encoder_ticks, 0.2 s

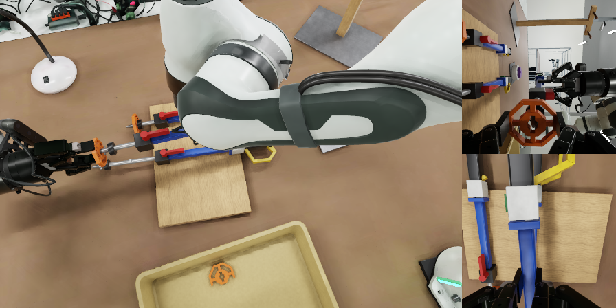R joints 44 30 5 -93 3 128 138, 455 16 186, 0 12 -99, -100 1 0, 18. L joints 24 31 -29 -133 -85 105 71, 456 232 176, 1 -100 0, 0 0 100, 60. Camera 156 3 778, 35 -8 -93, -24 -97 0
2551,2385,2109,994,2079,3500,3618,18,2324,2405,1719,533,1077,3243,2855,60

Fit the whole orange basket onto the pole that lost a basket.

2551,2385,2109,994,2079,3499,3617,0,2346,2396,1736,526,1109,3220,2848,19
